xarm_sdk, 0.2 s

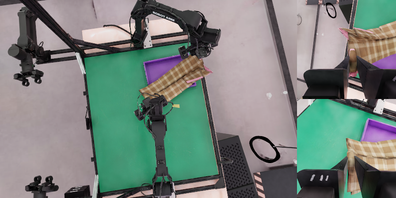R 3 60 148, -20 61 -77, 93 37 6, 12. L 297 247 263, 28 -29 -92, -96 -17 -24, 12. Camera 5 -56 1214, 0 12 -99, 99 -15 -1
right.set_servo_cartesian([3.2, 60.4, 148.0, 175.6, -39.5, 114.8])
right.set_gripper_position(130)
left.set_servo_cartesian([296.9, 246.7, 263.0, -165.1, -18.8, -84.9])
left.set_gripper_position(131)

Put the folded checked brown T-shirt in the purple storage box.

right.set_servo_cartesian([6.7, 74.8, 148.6, 175.6, -39.6, 112.8])
right.set_gripper_position(0)
left.set_servo_cartesian([309.4, 249.8, 265.5, -164.4, -18.5, -87.3])
left.set_gripper_position(0)
